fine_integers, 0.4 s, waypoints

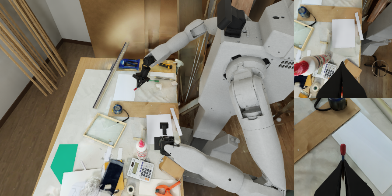R 553 -141 53, 28 49 -83, 85 -52 -2, 6. L 297 332 209, 12 -47 -88, -97 -24 -1, 0. Camera 293 750 1195, 12 -57 -82, -98 -22 0
55281,-14107,5346,-23965,-13350,-7163,640,29685,33166,20900,21868,-17183,5676,0

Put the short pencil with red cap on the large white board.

65636,-10043,6319,-19212,-18872,-5568,0,29683,33166,20898,21890,-17174,5676,0
